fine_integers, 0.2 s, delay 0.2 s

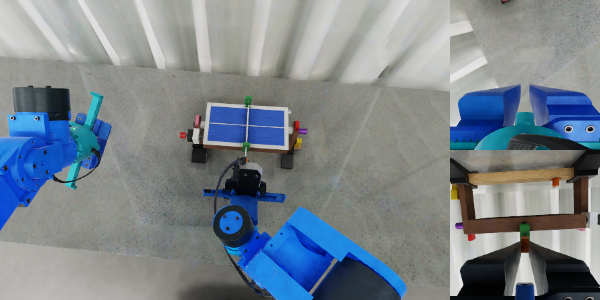R 356 -38 134, 97 -3 -26, 4 100 6, 9. L 371 246 235, 54 -1 -84, -79 35 -51, 11. Camera 138 -2 750, 38 2 -92, 4 -100 0
35644,-3822,13377,782,18308,208,949,37073,24554,23459,-15025,21746,-4457,1053

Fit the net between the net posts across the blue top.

36653,-3825,13458,771,18383,205,0,37081,24569,23477,-15036,21740,-4453,1028
